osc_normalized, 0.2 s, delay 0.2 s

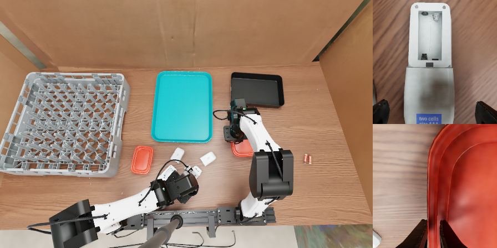R 324 -245 60, -2 0 -100, 2 -100 0, 8. L 134 -18 54, 25 -27 -93, -72 -69 1, 71. Camera 54 -33 945, 37 0 -93, -4 -100 -1

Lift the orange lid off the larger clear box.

[-0.004, -0.033, 0.081, -0.007, 0.010, -0.001, 0.91, 0.000, 0.000, 0.000, 0.000, 0.000, 0.000, -0.53]
